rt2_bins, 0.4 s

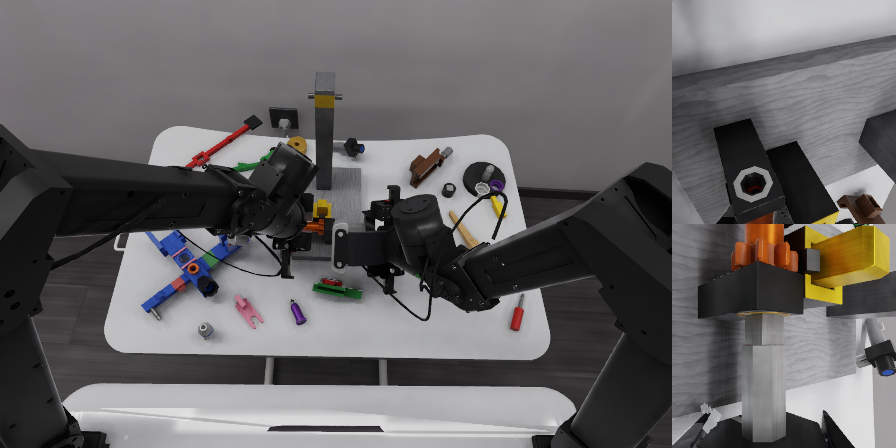R 346 -69 57, 63 42 -66, 73 -1 69, 50. L 345 33 65, 37 -26 -89, 92 -2 39, 17. Camera 0 -1 700, 48 -2 -88, 1 -100 3

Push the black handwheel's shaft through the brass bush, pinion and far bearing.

0 128 126 127 125 128 125 123 128 128 128 128 128 128 255
